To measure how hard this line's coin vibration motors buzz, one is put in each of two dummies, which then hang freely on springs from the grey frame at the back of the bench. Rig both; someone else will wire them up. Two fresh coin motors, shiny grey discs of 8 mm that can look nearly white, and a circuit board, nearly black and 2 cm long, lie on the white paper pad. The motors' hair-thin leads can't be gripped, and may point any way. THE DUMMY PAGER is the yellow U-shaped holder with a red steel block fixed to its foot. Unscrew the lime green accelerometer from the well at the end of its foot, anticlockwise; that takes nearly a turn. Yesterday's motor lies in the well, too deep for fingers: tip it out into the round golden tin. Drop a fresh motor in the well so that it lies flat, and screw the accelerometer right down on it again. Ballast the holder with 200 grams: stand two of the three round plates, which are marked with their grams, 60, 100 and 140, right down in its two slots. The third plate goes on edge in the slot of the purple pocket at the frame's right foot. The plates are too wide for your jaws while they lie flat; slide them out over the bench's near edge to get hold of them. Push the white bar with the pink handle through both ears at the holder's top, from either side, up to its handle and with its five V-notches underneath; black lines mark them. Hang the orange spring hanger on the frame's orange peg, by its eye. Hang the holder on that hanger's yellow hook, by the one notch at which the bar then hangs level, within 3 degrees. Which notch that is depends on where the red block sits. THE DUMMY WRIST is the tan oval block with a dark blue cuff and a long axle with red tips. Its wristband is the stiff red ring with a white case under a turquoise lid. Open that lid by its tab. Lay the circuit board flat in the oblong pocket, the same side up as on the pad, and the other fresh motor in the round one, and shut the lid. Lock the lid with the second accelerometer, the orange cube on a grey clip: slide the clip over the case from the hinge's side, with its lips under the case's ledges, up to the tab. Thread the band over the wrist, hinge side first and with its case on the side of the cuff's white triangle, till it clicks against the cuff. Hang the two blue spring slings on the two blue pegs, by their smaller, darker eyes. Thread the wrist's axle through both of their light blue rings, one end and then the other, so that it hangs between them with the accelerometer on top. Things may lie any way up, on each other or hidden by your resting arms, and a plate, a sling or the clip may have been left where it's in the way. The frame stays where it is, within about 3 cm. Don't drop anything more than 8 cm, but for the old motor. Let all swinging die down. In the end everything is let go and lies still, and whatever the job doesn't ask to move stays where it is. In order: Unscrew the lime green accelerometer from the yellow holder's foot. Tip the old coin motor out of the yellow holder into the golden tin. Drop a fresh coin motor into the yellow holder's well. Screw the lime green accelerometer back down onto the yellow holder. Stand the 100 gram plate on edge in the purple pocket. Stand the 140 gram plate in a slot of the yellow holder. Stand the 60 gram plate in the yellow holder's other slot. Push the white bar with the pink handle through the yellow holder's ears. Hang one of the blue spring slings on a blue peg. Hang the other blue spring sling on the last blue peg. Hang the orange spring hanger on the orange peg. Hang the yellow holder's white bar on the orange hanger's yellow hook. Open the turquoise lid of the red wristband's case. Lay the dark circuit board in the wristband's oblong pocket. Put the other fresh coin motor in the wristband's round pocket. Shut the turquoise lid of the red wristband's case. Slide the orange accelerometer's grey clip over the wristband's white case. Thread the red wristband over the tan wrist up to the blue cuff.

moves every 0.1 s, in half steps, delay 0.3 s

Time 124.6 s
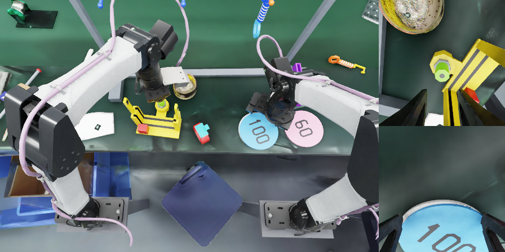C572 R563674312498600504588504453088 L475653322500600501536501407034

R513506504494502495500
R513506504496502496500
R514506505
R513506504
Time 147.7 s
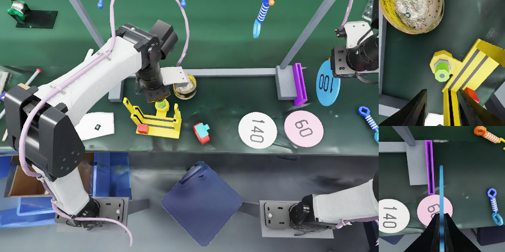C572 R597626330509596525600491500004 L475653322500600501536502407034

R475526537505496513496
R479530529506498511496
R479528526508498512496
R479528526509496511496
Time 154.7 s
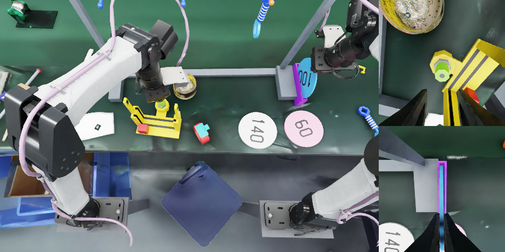C572 R594643342498596527600501503004 L475653322500600501536502407034

R500518500
R501518499
R500518500
R500518500
R500518500
R500516500
R500516500
R500516500
R500516500
R500516500494502500514
R500516500494502500509
R501516499496502499507
R503506494
R504494496
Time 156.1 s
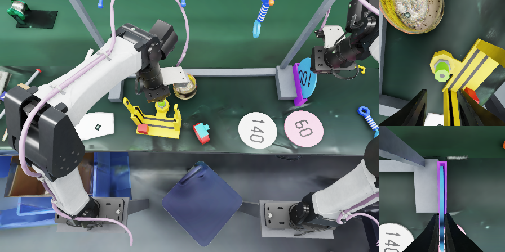C572 R594644342497596527600502503010 L475653322500600501536502407034

R504488498
R504488498
R504488498
R503488500
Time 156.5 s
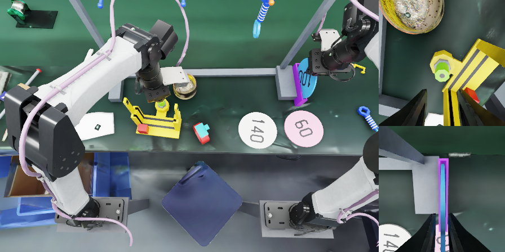C572 R594647342497597525600503503013 L475653322500600501536502407034

R503490500
R501488501
R501490501
R500490503
R500492500
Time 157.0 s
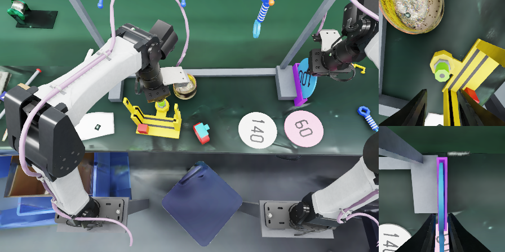C572 R594647341498597525600502502013 L475653322500600501536502407034

R499492501
R500494500
R500496500
hold
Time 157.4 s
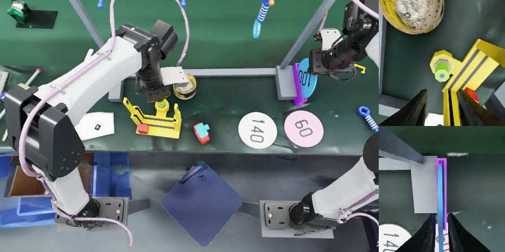C572 R594646341498597525600502502013 L475653322500600501536502407034

hold
hold
hold
hold
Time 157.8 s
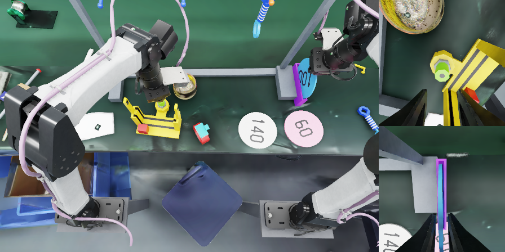C572 R594645341498597526600502502013 L475653322500600501536502407034

R501494499
R501488496
R501478493
R501470493
R502466491
R501466490
R502468486
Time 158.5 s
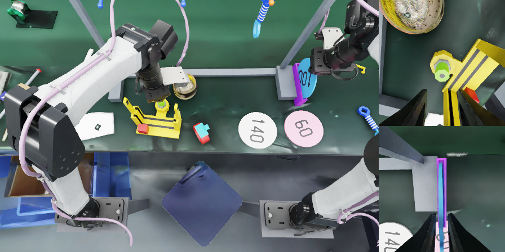C572 R594644341498597526600501502013 L475653322500600501536502407034

R502468486
R501474482496506502540
R501478482494512503540
R496490475492526506540
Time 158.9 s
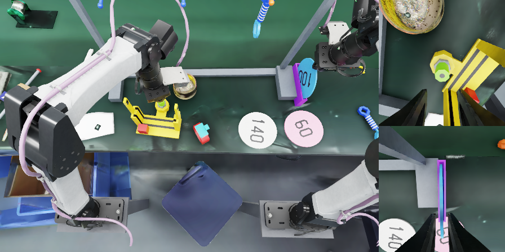C572 R594638340498596527600501502013 L475653322500600501536502407034

R489498471489538506523
R477510454486554509514
R466520439485568511500
R453534421482576511500
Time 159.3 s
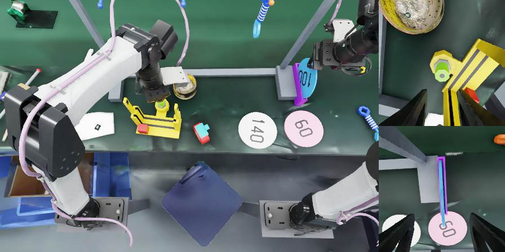C572 R594635338498597526600503495067 L475653322500600501536502407034

R448542415481584512500
R445556409481588512500
R446566408481594512500
R451582414482594511500
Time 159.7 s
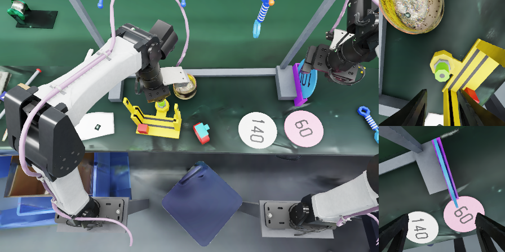C572 R588636330501598521594506466075 L475653322500600501536502407034

R456590427483594509500
R467598448488586508500
R473600464489578506500
R481590482495560506500
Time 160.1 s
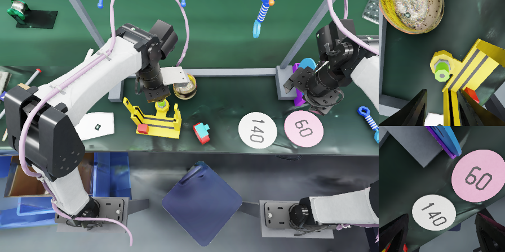C572 R579646314501600509572506431075 L475653322500600501536502407034

R487580493496546504500
R490572499496528504500
R493568499494516503500
R494558495493508502500
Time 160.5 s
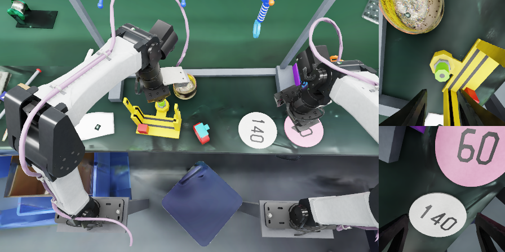C572 R575658307500600504543504410075 L475653322500600501536502407034

R497548492492504500500
R498538490492502500500
R498532487490500499500
R499530483490500499500
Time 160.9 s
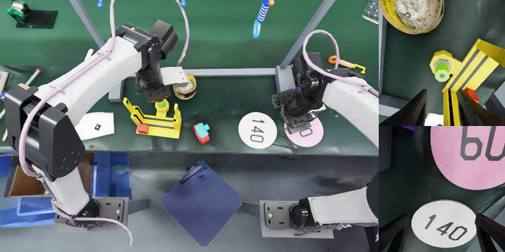C572 R575665309499600506535506406075 L475653322500600501536502407034

R499530480487500499500
R499530477487500499500
R499528477487500499500
R499524480490498499500
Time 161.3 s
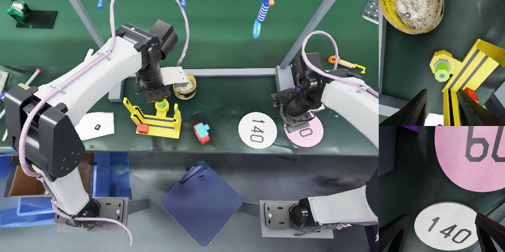C572 R574665310499600508534507406075 L475653322500600501536502407034

R498514490493498499500
R498504496
hold
hold
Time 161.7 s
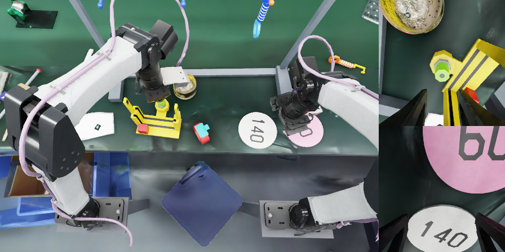C572 R574669307499600503534503406075 L475653322500600501536502407034

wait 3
R501508501
R503520503
R503520503
R503526503
R504526501
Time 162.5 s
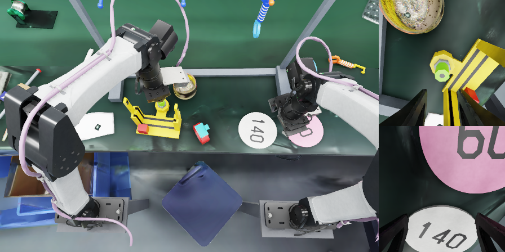C572 R574670307500600502534502406075 L475653322500600501536502407034

R504528501
R504524501
R504524501
R504522501
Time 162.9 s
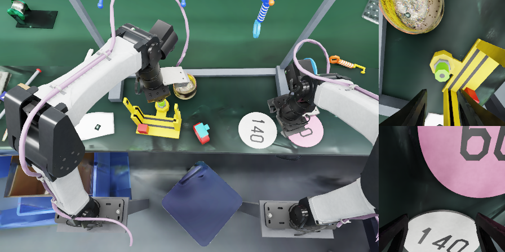C572 R574672307500600501534501406075 L475653322500600501536502407034

R504522501
R504522501
R504516501
R504512498
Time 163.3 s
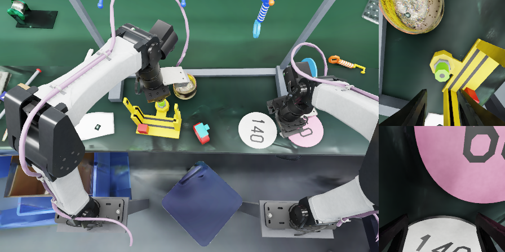C572 R574675307500600501534501406075 L475653322500600501536502407034

R504510498
R504508498
R504508498
R506508497
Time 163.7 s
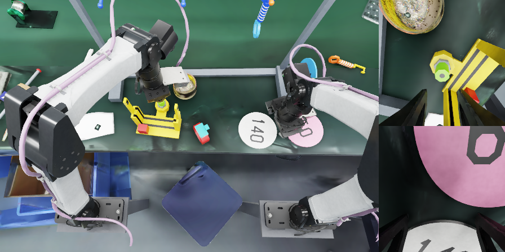C572 R574676307500600502534502406075 L475653322500600501536502407034

R504508498
R503508497
R503508497
R503508497
R503508497
R503508497
R503508497
R497506494
R494506492
R488504489
R487504488
R479502484
R477502481
R468502476497502506500
R461502472497504506500
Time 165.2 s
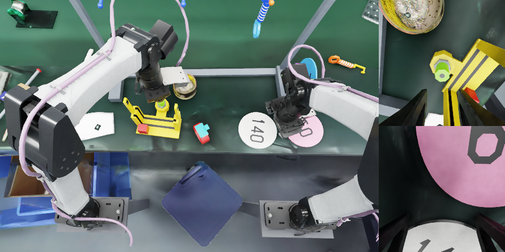C572 R574676307501600503536502407075 L475653322500600501536502407034

R455502469496504507500
R452502467496504507500
R453502465495506509500
R453502465495506509500
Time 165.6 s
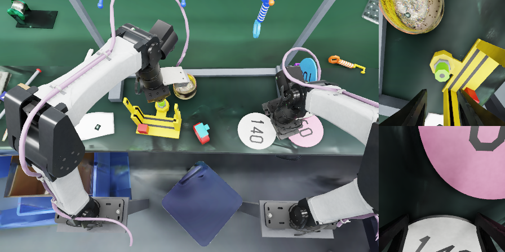C572 R571676306503600504537503407075 L475653322500600501536502407034

R453502465493506507500
R452502464493506507500
R453502462493506507500
R453502462492506509500
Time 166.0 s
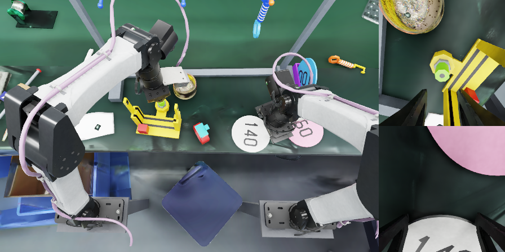C572 R566676304503600505537504407075 L475653322500600501536502407034

R455502464493508510500
R459502465492508509500
R466502469493506507500
R469502472493506507500
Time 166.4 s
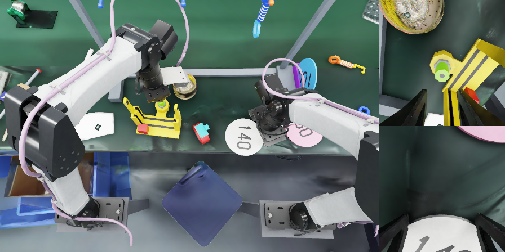C572 R560676301503600505538504407075 L475653322500600501536502407034

R473502473493504507500
R476502473493504507500
R475502471493504507500
R472502472493504507500
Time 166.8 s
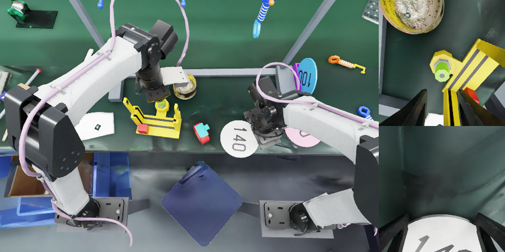C572 R556676299502600505537504407075 L475653322500600501536502407034

R476504473492504506500
R479504475492504506500
R482502475492504506500
R483502477493502505500
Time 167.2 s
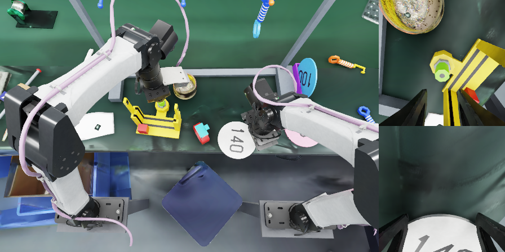C572 R554676298502600505536504407075 L475653322500600501536502407034

R485504478493502505500
R486504479493502505500
R489504479493502505500
R489502479493502505500
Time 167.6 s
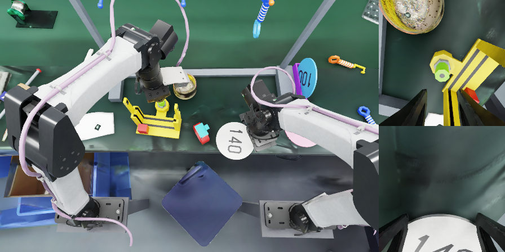C572 R553676297502600505536504407075 L475653322500600501536502407034

R489504479493502505500
R489504479493502505500
R489504479493502505500
R489504479493502505500
R489502479493502505500
R491504481493502505500
R489504479492502506500
R491504481492502506500
R490502475493502505500
R490502469493502505500
R491502468493502505500
R494502468492502503500
R497502468490504502500
R499502472492502500500
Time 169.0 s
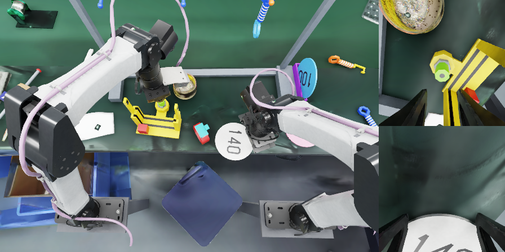C572 R552676296501600506535505407075 L475653322500600501536502407034

R500502473492502500500
R502502474492502500500
R503502476492500500500
R502502477492500500500
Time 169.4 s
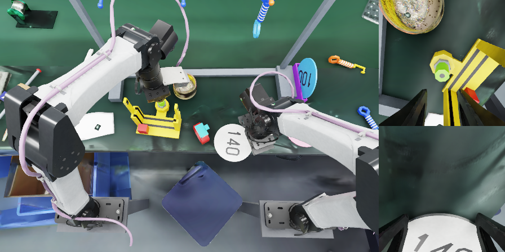C572 R551676295500600506534506406075 L475653322500600501536502407034

R502502477492500500500
R503502479493500499500
R503502479493500499500
R503502481493500499500
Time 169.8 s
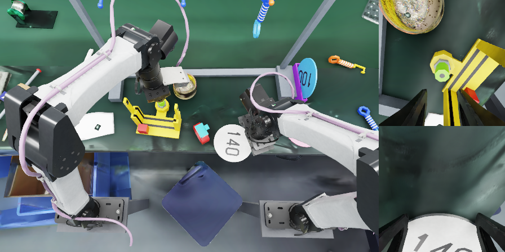C572 R551676295500600506534506406075 L475653322500600501536502407034

R505500486493500499500
R505500486493500499500
R504500487494500497500
R504500493
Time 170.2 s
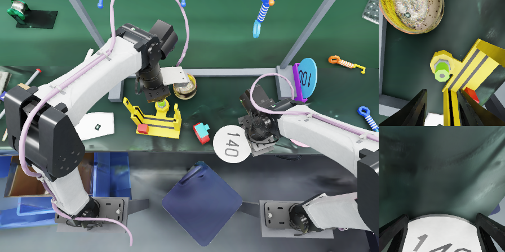C572 R551676294499600505534505406075 L475653322500600501536502407034

R504500496
R504500498
R504500498
R504500498
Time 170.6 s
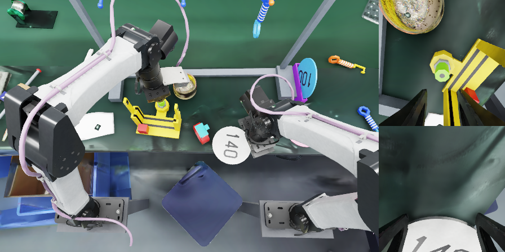C572 R551676292499600503534503406075 L475653322500600501536502407034

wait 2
R507498501 L502492507506498500500
R509496511 L502484515513498501500
R509494522 L511460532528496502500
R514492526 L522436547544494502500
R515492528 L542406549558496502500
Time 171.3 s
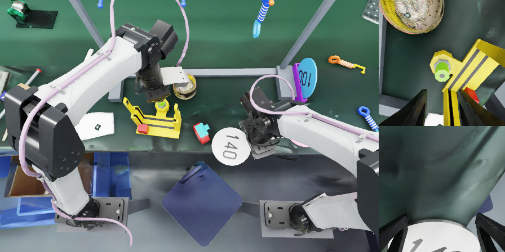C572 R552676290500600500534500406075 L475653322500600502536502407034

R513490531507502501500 L557384547569496501500
R507480531509500502500 L576380529574502500500
R503468532510500501500 L587382512575504501500
R500444535513502504500 L594402489571508503500
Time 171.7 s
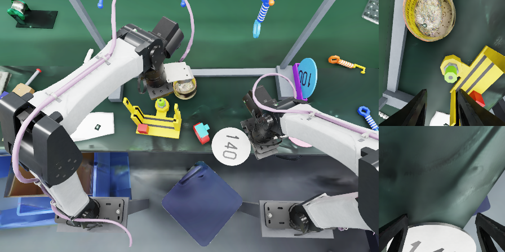C572 R553676290500600498535498406075 L479647326497598517535517408034

R498422541516502504500 L592426470565508506500
R509392546517508505500 L587456455563508509500
R523370546517512505500 L584470447561508510500
R536360541516518504500 L581490436560508509500
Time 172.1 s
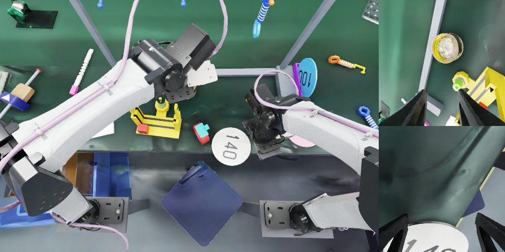C572 R555673289502600494535494406075 L495632323499588548526547416034

R541358532511518502500 L577500427560508509500
R541372524510518501500 L566520422557510509500
R538384521508516500500 L559534418556510510500
R532406516508512500500 L545556419553510510500
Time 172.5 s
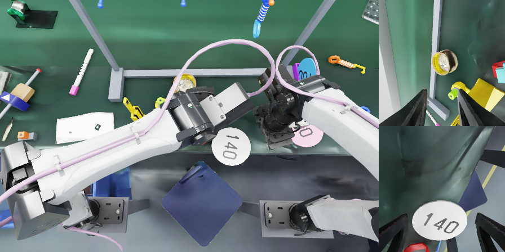C572 R558655294500600498528498404075 L510633309500574568509567427034

R528418517510510501500 L537572418551512512500
R522440517510508501500 L522582420546512512500
R515452519513506501500 L516582423544514511500
R508468521513504501500 L511578429541514502500
